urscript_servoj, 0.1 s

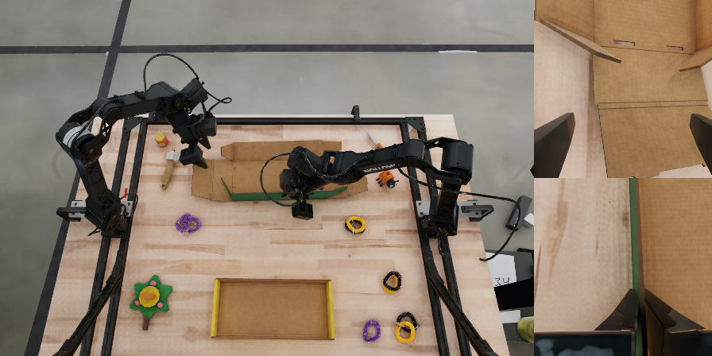R joints -16 109 58 -6 -10 -15, 94 -35 44, -1 59 -81, 100 3 0, 2. L joints 54 107 69 -54 28 48, 210 207 76, -29 -37 -88, -94 -3 33, 79. Camera -301 6 1047, 41 1 -91, 0 -100 -1
servoj([-0.2797, 1.9022, 1.0146, -0.1011, -0.1761, -0.2621]) # right
rq_move(247) # right
servoj([0.9449, 1.8639, 1.2082, -0.9365, 0.4914, 0.8420]) # left
rq_move(3) # left

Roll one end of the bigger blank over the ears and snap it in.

servoj([-0.2842, 1.9044, 1.0183, -0.1098, -0.1712, -0.2643]) # right
rq_move(253) # right
servoj([0.9820, 1.8252, 1.1615, -0.9124, 0.4839, 0.8852]) # left
rq_move(0) # left
